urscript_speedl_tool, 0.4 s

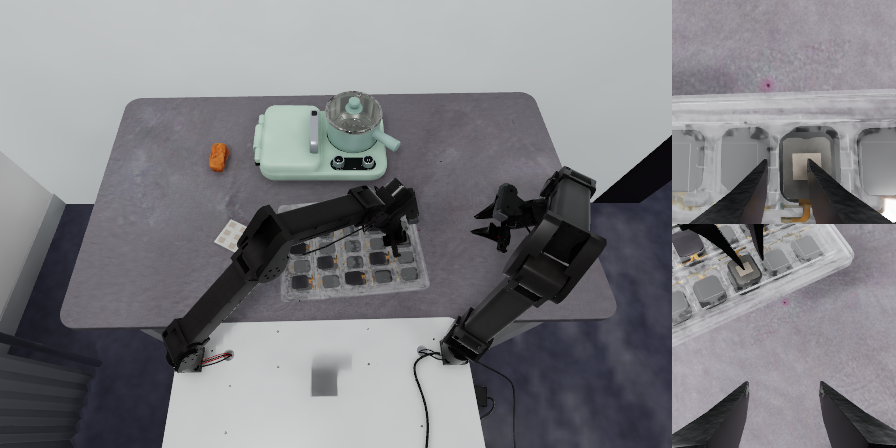R 361 791 433, -57 79 22, 37 0 93, 43. L 186 886 458, 48 86 14, 11 10 -99, 25. Camera 916, 1 88 48, 100 -2 0

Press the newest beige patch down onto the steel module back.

speedl(in_tool([0.000, 0.000, 0.000, 0.00, 0.00, 0.00]), a=5) # right
rq_move(130) # right
speedl(in_tool([-0.046, 0.018, 0.039, -0.06, -0.10, -0.02]), a=5) # left
rq_move(185) # left
